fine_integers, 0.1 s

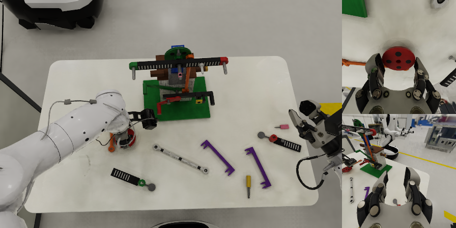R 452 -315 261, 87 49 -4, 49 -87 0, 41. L 473 202 25, -1 0 -100, -98 -19 1, 78. Camera 186 53 897, 39 -2 -92, -6 -100 0
45161,-31535,26055,-19728,-5198,-18983,4064,47318,20200,2517,24234,-19926,-113,7808

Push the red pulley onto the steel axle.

45161,-31535,26055,-19719,-5192,-18993,4120,47418,20211,4661,24227,-19972,-35,3682
